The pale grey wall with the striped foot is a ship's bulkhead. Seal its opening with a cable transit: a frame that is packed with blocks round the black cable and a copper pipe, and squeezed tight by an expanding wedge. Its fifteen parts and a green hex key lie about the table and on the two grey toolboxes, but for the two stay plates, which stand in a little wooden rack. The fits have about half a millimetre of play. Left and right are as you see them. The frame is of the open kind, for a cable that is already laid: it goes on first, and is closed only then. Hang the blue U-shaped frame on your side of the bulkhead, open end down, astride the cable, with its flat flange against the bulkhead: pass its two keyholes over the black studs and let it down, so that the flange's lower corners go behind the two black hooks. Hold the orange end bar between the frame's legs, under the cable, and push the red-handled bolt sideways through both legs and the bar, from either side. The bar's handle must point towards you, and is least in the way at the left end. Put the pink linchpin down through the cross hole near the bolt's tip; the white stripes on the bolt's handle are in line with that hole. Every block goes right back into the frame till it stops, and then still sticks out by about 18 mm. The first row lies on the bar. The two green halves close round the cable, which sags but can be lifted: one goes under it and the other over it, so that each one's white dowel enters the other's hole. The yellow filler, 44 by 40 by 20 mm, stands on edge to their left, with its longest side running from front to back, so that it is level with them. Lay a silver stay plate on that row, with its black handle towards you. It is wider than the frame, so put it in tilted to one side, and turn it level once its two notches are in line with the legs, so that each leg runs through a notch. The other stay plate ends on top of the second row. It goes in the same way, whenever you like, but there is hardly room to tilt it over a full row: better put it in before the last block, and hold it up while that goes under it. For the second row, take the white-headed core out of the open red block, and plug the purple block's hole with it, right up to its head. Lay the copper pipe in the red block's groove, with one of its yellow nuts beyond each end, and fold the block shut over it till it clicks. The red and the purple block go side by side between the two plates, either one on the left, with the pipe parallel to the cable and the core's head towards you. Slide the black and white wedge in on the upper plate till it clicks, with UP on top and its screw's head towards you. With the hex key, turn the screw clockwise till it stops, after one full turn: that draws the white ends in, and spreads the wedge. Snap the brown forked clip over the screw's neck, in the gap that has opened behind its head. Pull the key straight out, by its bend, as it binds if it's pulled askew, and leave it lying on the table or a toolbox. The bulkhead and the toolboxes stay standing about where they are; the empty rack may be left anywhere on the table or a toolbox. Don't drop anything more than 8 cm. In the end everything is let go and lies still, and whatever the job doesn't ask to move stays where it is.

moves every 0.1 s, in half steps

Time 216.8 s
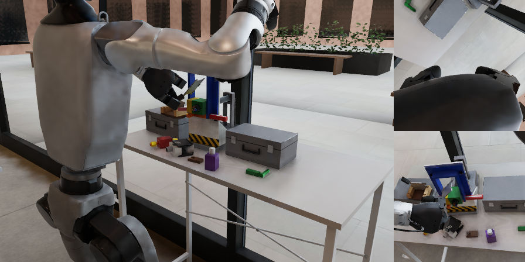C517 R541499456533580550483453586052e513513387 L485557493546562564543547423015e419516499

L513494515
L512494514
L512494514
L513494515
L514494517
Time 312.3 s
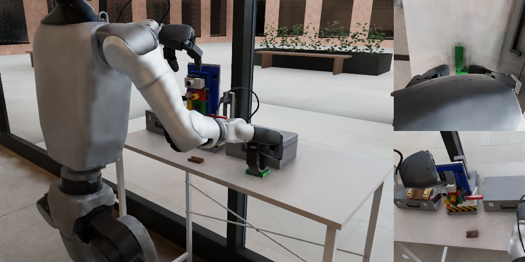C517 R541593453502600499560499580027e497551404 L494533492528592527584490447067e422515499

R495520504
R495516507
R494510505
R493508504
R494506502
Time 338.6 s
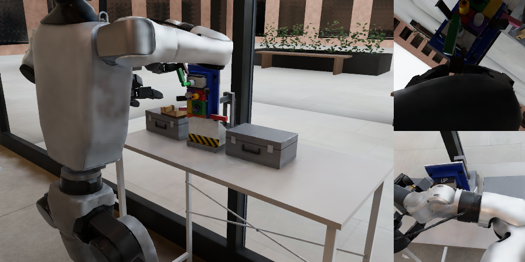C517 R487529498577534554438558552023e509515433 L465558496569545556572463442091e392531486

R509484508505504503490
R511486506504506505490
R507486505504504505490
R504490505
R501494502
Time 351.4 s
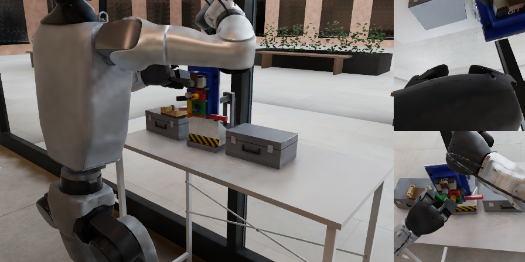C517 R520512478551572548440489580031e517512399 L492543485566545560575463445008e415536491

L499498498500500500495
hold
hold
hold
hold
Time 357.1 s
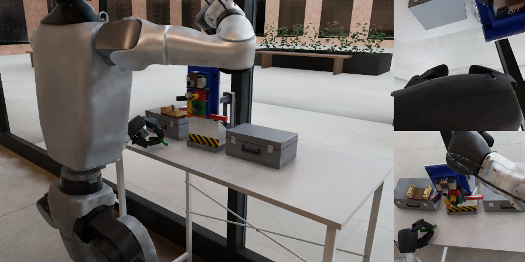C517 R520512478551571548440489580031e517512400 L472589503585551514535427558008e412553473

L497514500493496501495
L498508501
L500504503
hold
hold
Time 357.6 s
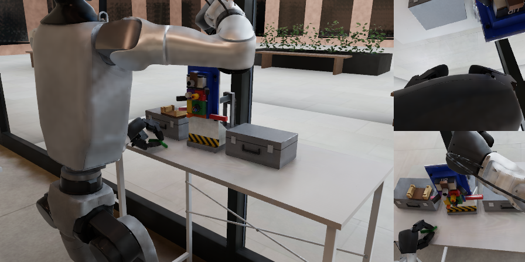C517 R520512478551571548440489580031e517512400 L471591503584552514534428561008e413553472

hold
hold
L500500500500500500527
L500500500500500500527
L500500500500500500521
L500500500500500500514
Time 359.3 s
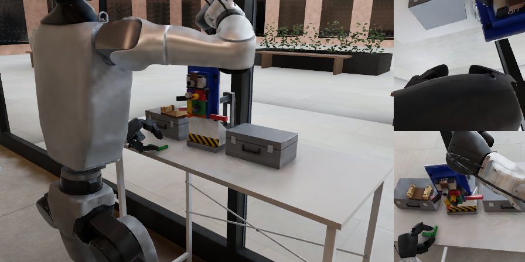C517 R520512478551571548440489580031e517512400 L470590500584552514533429562026e409554470

L492492485
L487486482
L490488485
L496492490e487502488
L500498494e496504490
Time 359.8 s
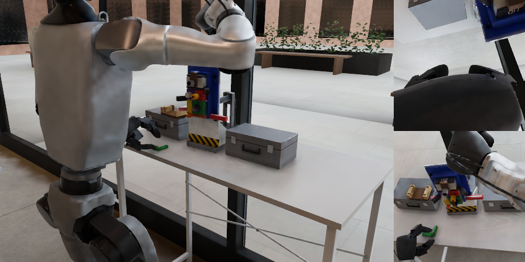C517 R520512478551571548440489580031e517512400 L468588498584552514533429562026e406553469

hold
hold
L499500496
hold
hold
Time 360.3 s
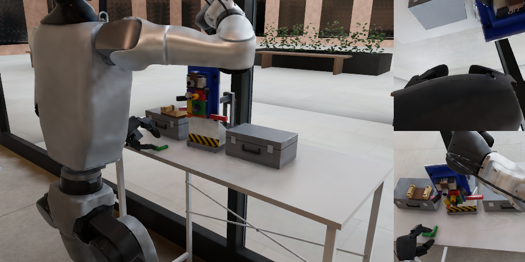C517 R520512478551571548440489580031e517512400 L468588497584552514534429561026e405554469

hold
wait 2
L493472501
L487446501
L474418510
L470404518
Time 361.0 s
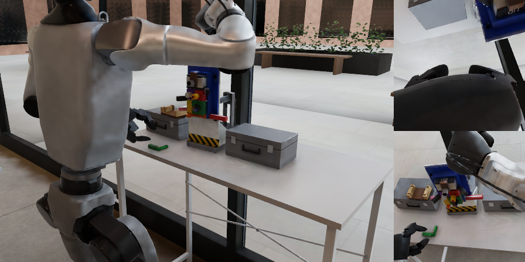C517 R520512478551571548440489580031e517512400 L464580498584553514535429561026e397550469

L467406523
L473412521500498497500
L483444514
L494472508
L500492506
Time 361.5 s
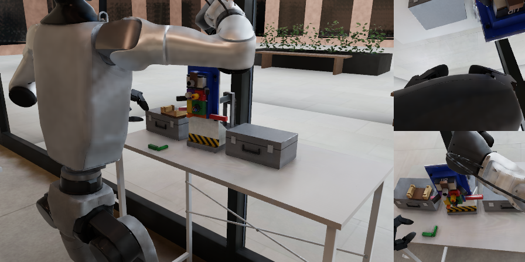C517 R520512478551571548440489580031e517512400 L460567500584552514534429561026e389544471

L497498505
L498498504
L498498504
hold
hold
hold
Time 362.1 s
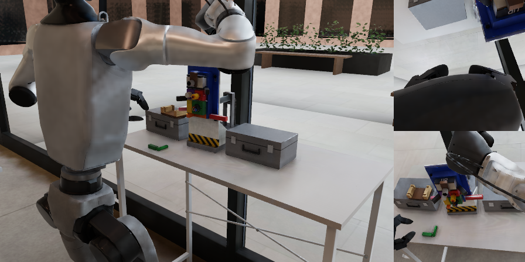C517 R520512478551571548440489580031e517512400 L460567501584552514534429562026e389544471

hold
hold
hold
hold
hold
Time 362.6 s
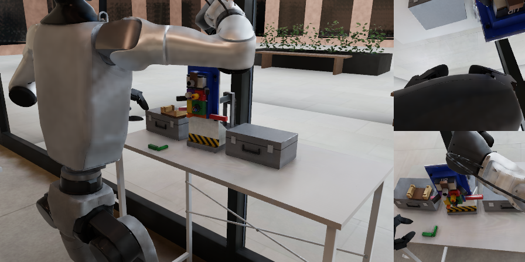C517 R520512478551571548440489580031e517512400 L459567501584552514534429562026e389544471

hold
hold
hold
hold
hold
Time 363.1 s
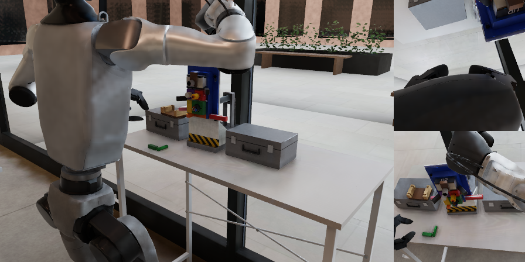C517 R520512478551571548440489580031e517512400 L459567501584552514534429562026e389544471

done
